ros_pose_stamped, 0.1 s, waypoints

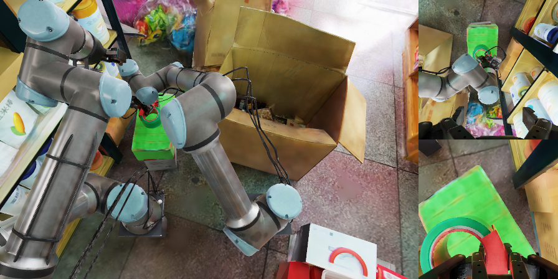R 506 305 379, 0 0 -100, 54 84 0, 32. L 378 309 848, 52 0 -86, 2 100 1, 88. Camera -188 13 1421, 46 -3 -89, -1 -100 2
right_pose: {position: {x: 0.5062, y: 0.3050, z: 0.3787}, orientation: {x: -0.280, y: -0.960, z: 0.001, w: 0.002}}
right_gripper: {position: 0.0319}
left_pose: {position: {x: 0.3779, y: 0.3092, z: 0.8484}, orientation: {x: 0.010, y: 0.964, z: 0.004, w: 0.267}}
left_gripper: {position: 0.0876}

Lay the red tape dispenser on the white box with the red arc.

right_pose: {position: {x: 0.5114, y: 0.2912, z: 0.4192}, orientation: {x: -0.281, y: -0.960, z: 0.001, w: 0.002}}
right_gripper: {position: 0.0004}
